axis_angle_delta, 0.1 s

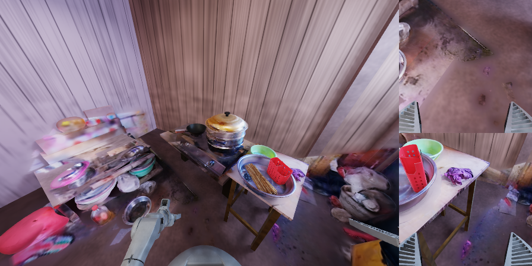R 221 -593 189, 71 -20 -68, -22 -97 6, 119. L 425 225 -185, 48 0 -88, 0 -100 0, 119. Base. Camera 48 26 674, 87 0 -50, 0 -100 -1

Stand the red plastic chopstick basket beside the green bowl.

right position: 0.0 0.0 0.0; gripper: 11.9
left position: 0.0 0.0 0.0; gripper: 12.0
base: 1.0 0.2 0.7
